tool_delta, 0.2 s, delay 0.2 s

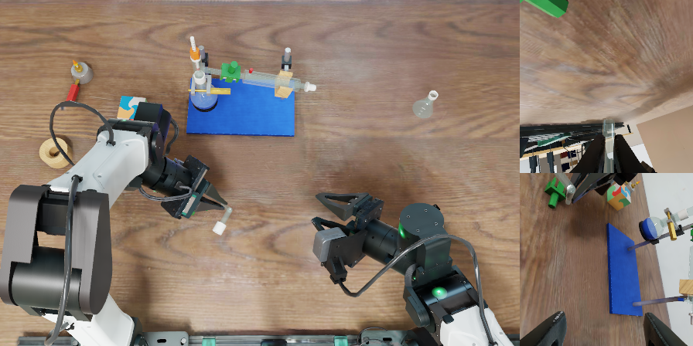R 108 753 194, -74 39 55, 7 -77 64, 48. L -65 821 223, 70 69 -19, 50 -28 82, 7. Camera 906, 1 95 32, 100 -1 0

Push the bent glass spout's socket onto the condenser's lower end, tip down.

R529463527505522465501 L486506488488490502493
